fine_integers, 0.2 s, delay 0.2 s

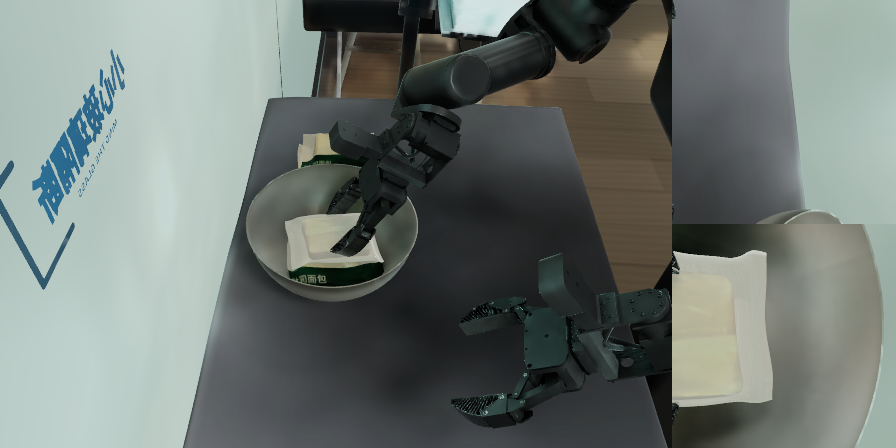R 436 -72 96, 56 9 -82, 17 -99 1, 77. L 267 232 198, 80 -11 -59, -14 -99 -1, 105. Camera 383 639 875, 5 -69 -73, -100 -8 1
43616,-7230,9645,-29475,-2534,-9177,7728,26718,23161,19754,27429,-1907,14002,10520

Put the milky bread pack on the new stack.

44170,-13060,18041,-29490,-2348,-9424,7520,26718,23161,19754,27429,-1907,14002,10520
